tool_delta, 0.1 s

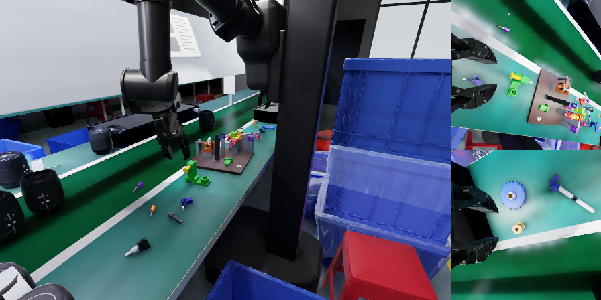R 294 368 1779, -14 95 27, -73 -28 62, 51. L -171 340 767, 1 82 57, 100 0 -1, 44. Camera 533, 0 38 92, 100 0 0

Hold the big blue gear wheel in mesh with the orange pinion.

R498496515499495472501 L500500500500500500502
